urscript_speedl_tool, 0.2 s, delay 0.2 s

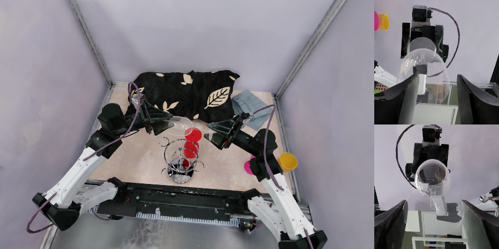R 90 601 359, -83 -7 55, -10 100 -1, 66. L -60 568 384, 92 0 38, -3 -100 7, 45. Camera 1000, 1 84 54, 100 -1 0

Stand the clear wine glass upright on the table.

speedl(in_tool([0.000, 0.000, 0.000, 0.00, 0.00, 0.00]), a=5) # right
rq_move(108) # right
speedl(in_tool([-0.026, 0.002, 0.024, -0.02, -0.01, 0.01]), a=5) # left
rq_move(126) # left
